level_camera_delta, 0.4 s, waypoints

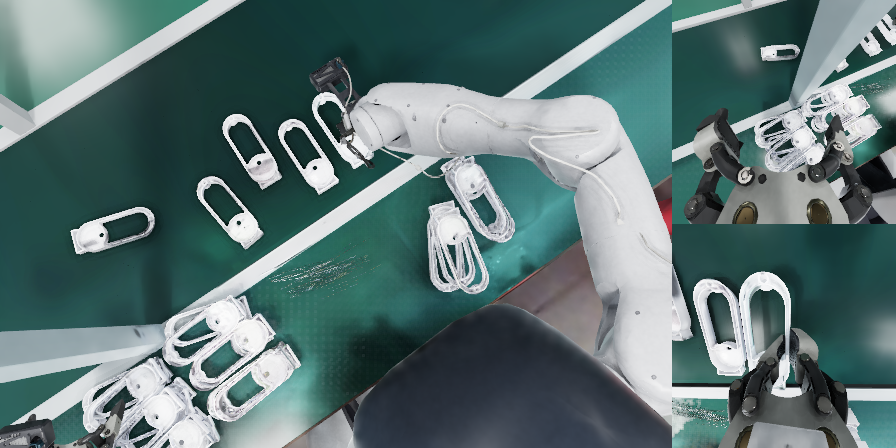R 31 1148 404, -22 92 32, 83 0 56, 5. L -402 953 -143, -14 59 79, 98 -3 20, 121. Camera 1196, 0 99 16, 100 0 0

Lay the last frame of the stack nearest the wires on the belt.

R500529500500500500495
